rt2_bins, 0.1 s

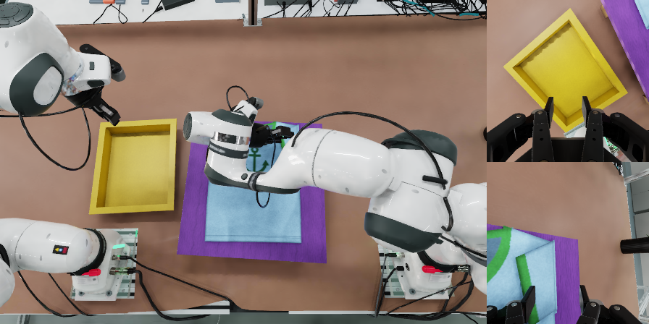R 339 -95 167, 20 -76 -62, -7 -64 76, 56. L 334 405 340, 0 0 -100, -59 -81 0, 40. Camera -42 23 1043, 32 2 -95, -1 -100 -3

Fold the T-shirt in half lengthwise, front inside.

0 127 130 131 130 129 128 97 128 128 128 128 128 128 140
